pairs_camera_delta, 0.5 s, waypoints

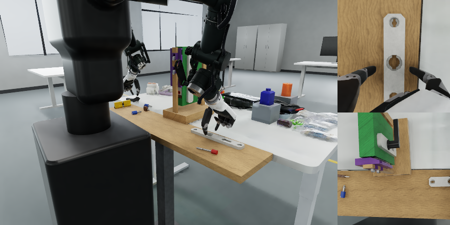R 163 68 825, -19 87 45, 73 -18 65, 55, tips -2 98 205, -4 173 214, -13 120 143, -34 125 145, -52 130 146. L -215 -117 1383, 27 86 44, -70 -14 70, 39, tips 11 105 207, 12 165 212, 20 120 144, 41 126 145, 59 131 145. Camera 348, -1 -95 -30

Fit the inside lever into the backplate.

R: position x=+0 y=+0 z=+0 grip=+5 thumb thumb_x=+0 thumb_y=+0 thumb_z=+0 index index_x=+0 index_y=+0 index_z=+0 | L: position x=+5 y=+31 z=+12 rotation rx=+0.1 ry=-0.9 rz=-0.1 grip=+6 thumb thumb_x=+0 thumb_y=+0 thumb_z=+0 index index_x=+0 index_y=+0 index_z=+0 middle middle_x=+0 middle_y=+0 middle_z=+0
